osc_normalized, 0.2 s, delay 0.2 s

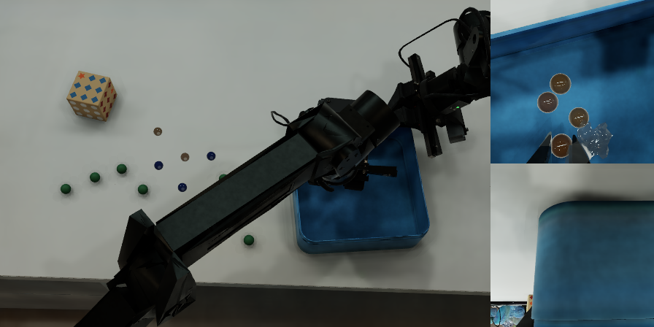R 458 -193 56, -5 66 -75, -100 -7 1, 3. L 383 -125 27, 25 -17 -95, -19 -97 12, 13. Camera 26 0 872, 40 3 -91, 2 -100 -2

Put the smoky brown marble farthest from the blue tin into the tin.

[0.000, 0.000, 0.000, 0.000, 0.000, 0.000, 1.00, 0.000, 0.000, 0.000, 0.000, 0.000, 0.000, 1.00]
